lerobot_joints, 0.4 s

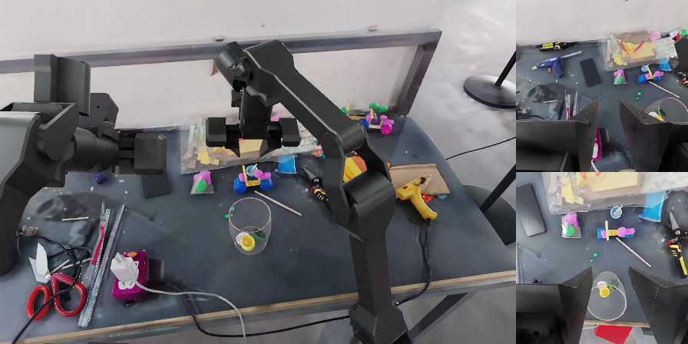R joints 26 116 122 -84 0 28, 377 -46 194, 18 9 -98, -3 -99 -10, 43. L joints -10 68 85 -65 -1 -1, 294 181 295, 65 -11 -76, -16 -99 1, 22. Camera -132 3 699, 66 -9 -74, -13 -99 0
{"right_j1.pos": 25.7, "right_j2.pos": 115.7, "right_j3.pos": 121.7, "right_j4.pos": -84.3, "right_j5.pos": -0.3, "right_j6.pos": 28.0, "right_grip.pos": 50, "left_j1.pos": -10.1, "left_j2.pos": 68.2, "left_j3.pos": 84.5, "left_j4.pos": -65.2, "left_j5.pos": -0.7, "left_j6.pos": -0.9, "left_grip.pos": 25}

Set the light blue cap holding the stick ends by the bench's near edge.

{"right_j1.pos": 21.8, "right_j2.pos": 126.8, "right_j3.pos": 125.3, "right_j4.pos": -77.3, "right_j5.pos": -1.5, "right_j6.pos": 32.2, "right_grip.pos": 49, "left_j1.pos": -10.1, "left_j2.pos": 68.2, "left_j3.pos": 84.5, "left_j4.pos": -65.2, "left_j5.pos": -0.7, "left_j6.pos": -0.9, "left_grip.pos": 25}
